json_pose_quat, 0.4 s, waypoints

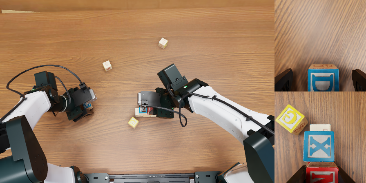R 258 -9 55, -1 49 -87, 100 -1 -1, 29. L 287 245 21, 21 -46 -86, -91 -41 0, 69. Camera 68 36 788, 33 1 -94, -2 -100 -2
{"right": {"position": [0.258, -0.009, 0.055], "rotation": [0.184, -0.688, -0.680, -0.178], "gripper": 0.029}, "left": {"position": [0.287, 0.245, 0.021], "rotation": [0.143, 0.811, -0.522, 0.220], "gripper": 0.069}}

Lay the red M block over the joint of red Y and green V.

{"right": {"position": [0.253, -0.004, 0.054], "rotation": [0.188, -0.681, -0.685, -0.179], "gripper": 0.019}, "left": {"position": [0.287, 0.244, 0.021], "rotation": [0.144, 0.811, -0.522, 0.220], "gripper": 0.070}}
